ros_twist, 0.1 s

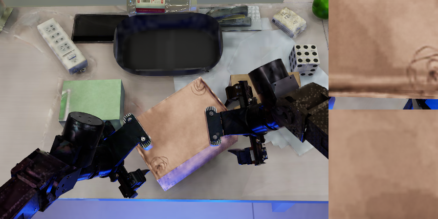R 302 -146 120, 24 41 -88, 96 3 27, 88. L 265 63 135, 31 -54 -78, -90 -44 -5, 77. Camera 1 0 851, 45 -1 -89, -11 -99 -4

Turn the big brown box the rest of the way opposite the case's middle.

right_twist: {linear: {x: 0.044, y: -0.009, z: -0.006}, angular: {x: 0.02, y: -0.02, z: -0.63}}
right_gripper: {position: 0.088}
left_twist: {linear: {x: 0.138, y: 0.011, z: -0.025}, angular: {x: 0.03, y: 0.05, z: -0.69}}
left_gripper: {position: 0.076}
